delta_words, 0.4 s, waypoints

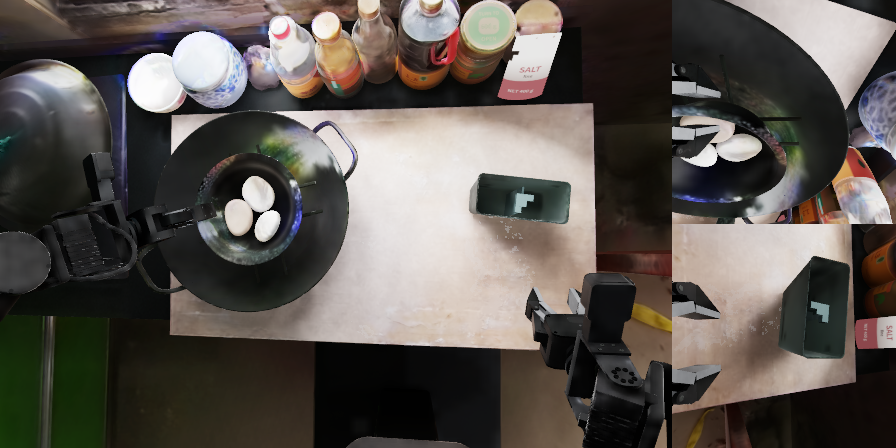R 227 722 -78, 1 88 47, 100 0 -1, 46. L -347 756 59, 55 79 27, 78 -60 16, 28. Camera 871, -14 99 5, 99 14 0

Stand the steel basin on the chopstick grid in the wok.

R near 1 tipaway 0 open 1 L left 40 up 50 near 20 tipaway 0 open 8
